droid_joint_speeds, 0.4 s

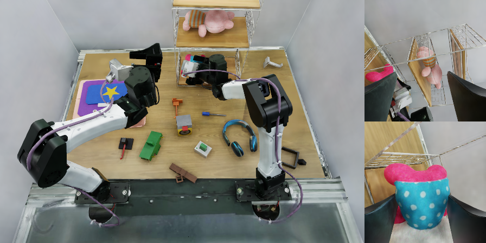R joints 22 120 69 34 -19 -58, 534 -65 120, 73 63 -26, 56 -32 76, 72. L joints -43 83 54 31 -51 -74, 401 87 319, 99 14 2, 1 -24 97, 82. Camera -167 -19 861, 49 2 -87, -1 -100 -2

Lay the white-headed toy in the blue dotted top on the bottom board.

[-0.03, 0.13, 0.13, 0.00, -0.03, 0.00, 0.61, 0.00, 0.00, 0.00, 0.00, 0.00, 0.00, 0.00]
